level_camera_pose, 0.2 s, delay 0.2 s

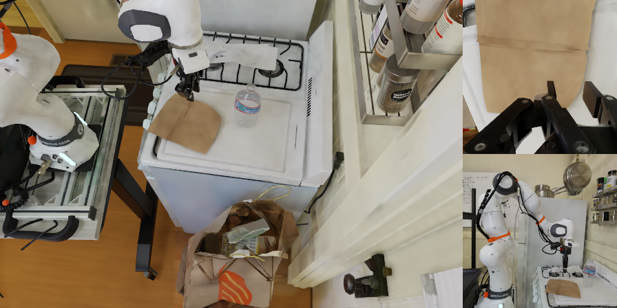R -115 763 595, -1 100 -4, 39 4 92, 34. Camera 909, 0 89 46, 100 0 0
R471691399499600496539504592034

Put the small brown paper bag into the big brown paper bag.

R473691407500600500543500590034
